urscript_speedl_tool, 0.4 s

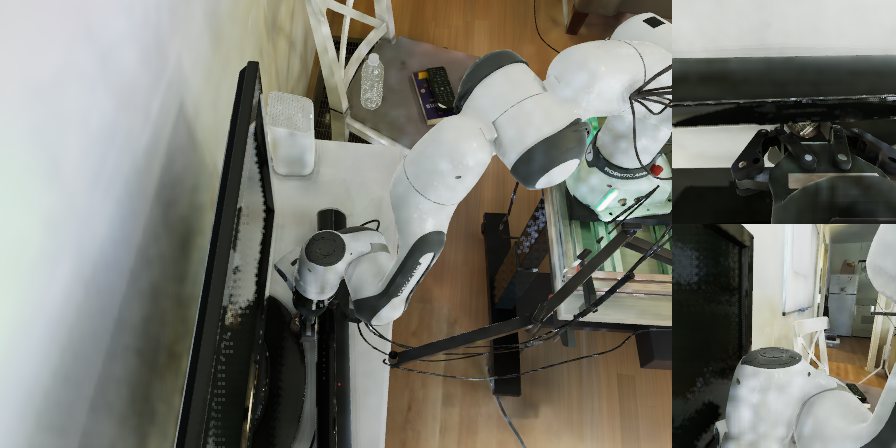R -65 1277 419, -16 99 -6, 1 -6 -100, 63. Camera 1296, 0 89 46, 100 -1 0

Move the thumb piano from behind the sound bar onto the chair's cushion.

speedl(in_tool([-0.018, 0.001, -0.014, 0.01, -0.09, 0.00]), a=5)
rq_move(187)
